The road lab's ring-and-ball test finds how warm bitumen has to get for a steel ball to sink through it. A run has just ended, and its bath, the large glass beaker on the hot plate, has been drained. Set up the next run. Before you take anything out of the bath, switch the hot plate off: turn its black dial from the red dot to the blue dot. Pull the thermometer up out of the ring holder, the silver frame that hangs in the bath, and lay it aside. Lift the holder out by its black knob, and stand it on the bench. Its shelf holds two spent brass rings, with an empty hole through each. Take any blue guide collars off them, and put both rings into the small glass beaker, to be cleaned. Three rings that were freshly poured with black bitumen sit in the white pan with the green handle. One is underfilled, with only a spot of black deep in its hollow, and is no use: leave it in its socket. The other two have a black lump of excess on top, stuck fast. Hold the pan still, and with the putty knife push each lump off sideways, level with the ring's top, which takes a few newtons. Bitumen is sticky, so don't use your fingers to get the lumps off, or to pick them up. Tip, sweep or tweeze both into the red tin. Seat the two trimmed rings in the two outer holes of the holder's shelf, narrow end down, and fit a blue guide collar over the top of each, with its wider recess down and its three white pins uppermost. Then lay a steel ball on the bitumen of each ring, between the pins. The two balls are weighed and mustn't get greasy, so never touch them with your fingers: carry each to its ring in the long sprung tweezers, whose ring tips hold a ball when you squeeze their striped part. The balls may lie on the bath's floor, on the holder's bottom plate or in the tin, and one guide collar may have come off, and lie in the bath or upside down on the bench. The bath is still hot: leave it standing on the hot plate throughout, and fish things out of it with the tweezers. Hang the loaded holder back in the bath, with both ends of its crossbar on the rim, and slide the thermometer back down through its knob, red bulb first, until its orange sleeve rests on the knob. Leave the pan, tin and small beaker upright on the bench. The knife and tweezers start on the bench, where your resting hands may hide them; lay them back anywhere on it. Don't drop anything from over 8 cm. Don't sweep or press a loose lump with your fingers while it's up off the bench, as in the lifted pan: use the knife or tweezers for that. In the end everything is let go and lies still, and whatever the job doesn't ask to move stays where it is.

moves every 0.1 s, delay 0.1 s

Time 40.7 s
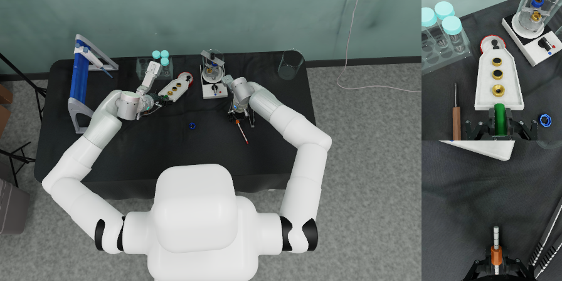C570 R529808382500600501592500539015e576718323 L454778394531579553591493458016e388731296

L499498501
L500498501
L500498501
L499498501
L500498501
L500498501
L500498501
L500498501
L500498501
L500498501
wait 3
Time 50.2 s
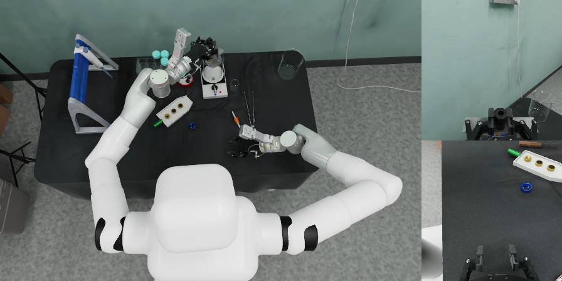C570 R520794346420559513516500599038e617710288 L503733425568511572573495432018e413737313

L495521438499518499490
L497524437498519500490
L497529439498518501490
L498531440499518500490
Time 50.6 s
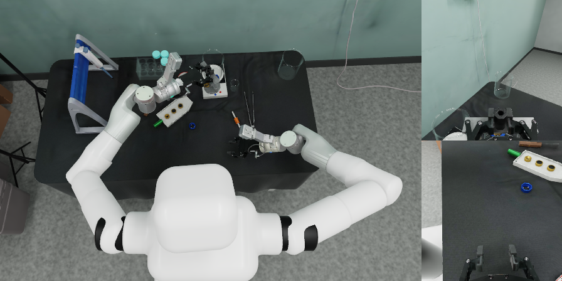C570 R520794346420559513516500599038e617710288 L501742401585512551552493415018e400740302

L499535440499518500490e484507474
L498536442499517501490e487507476
L499534443499516500490
L499533443499516500490
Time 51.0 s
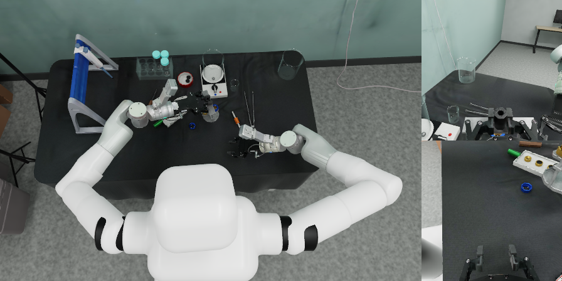C570 R520794346420559513516500599038e617710288 L501755376595513528529492405018e393741293

L500532448498515501490
L499527455499514501490
L499526467501510500490
L499528477502506500490
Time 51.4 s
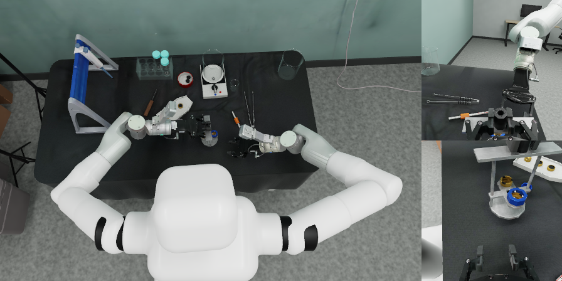C570 R520794346420559513516500599038e617710288 L500767356599514507508492401018e391742288

L500524486
L501518493502501500490
L501509498
L501502500
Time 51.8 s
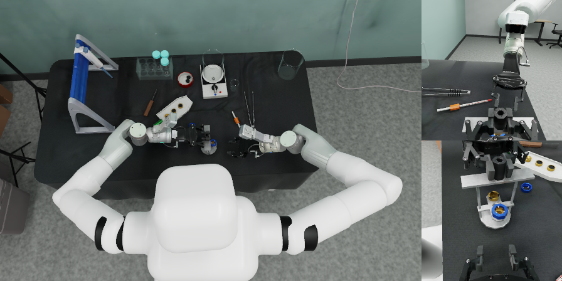C570 R520794346420559513516500599038e617710288 L500776351599515503504495400018e391744287

L501498501
L500498501
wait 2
R493499502500499499500 L502502499502500502490
R487498503 L503505497503500504490
R471493507500496497500 L504507495503500504490
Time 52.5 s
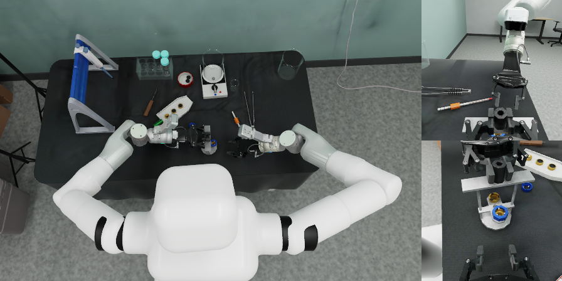C570 R519794346421560513516500599038e616711289 L501778351599516504505497400018e392745287

R461491508500495495500 L503508496503500504490
R464489508501495497500 L502505497501501502523
R474493504500496499500 L501502498500501501523
R488498502 L500501499500500500520
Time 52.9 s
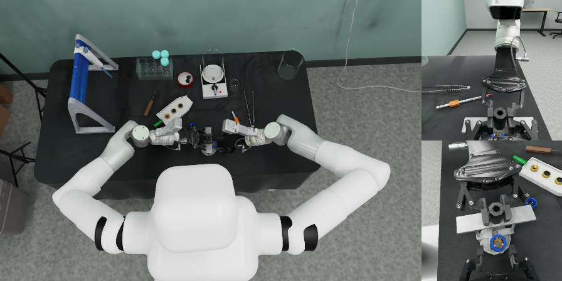C570 R507792349423564508510500599038e611711297 L502780350598520504504500400027e391744286

R495499501 L500501499500500500505
L491500498
L483499498
L473499496499497503500
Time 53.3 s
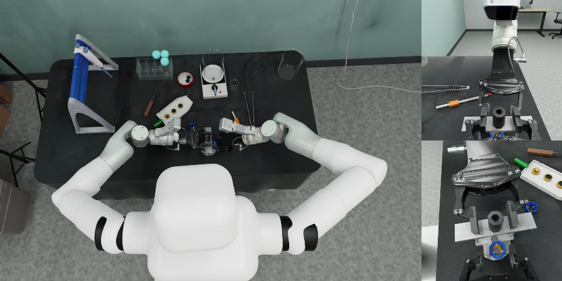C570 R506791350424564507509500600038e610711299 L500779350598520504504500400039e390743285

L469499493498495505500
L468502486496491511500
L470504482495486517500
L484509485495485518500
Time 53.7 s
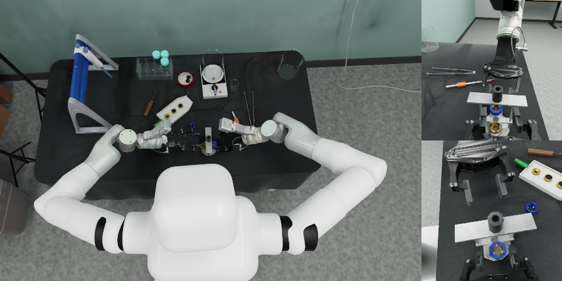C570 R505791350423564507509500600038e610711300 L488780348594531514516498401039e382736279

L498514492495486518500
L515521501494486517494
L524524507494486517494
L524516505496490512495
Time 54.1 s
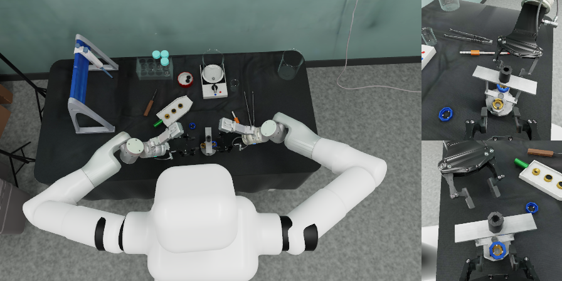C570 R505791350423564507509500600038e610711300 L487788348576557531539498408037e379732276

L518507502498494507500
L509503501499498503500
L505500499
hold
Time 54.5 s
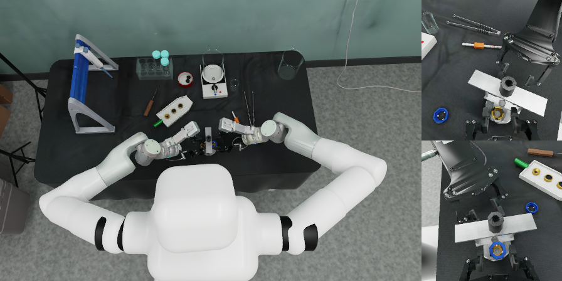C570 R505791350423564507509500600038e609711300 L493791349568564535546500411034e384739280

hold
hold
R495506501
R490512503
R491517501
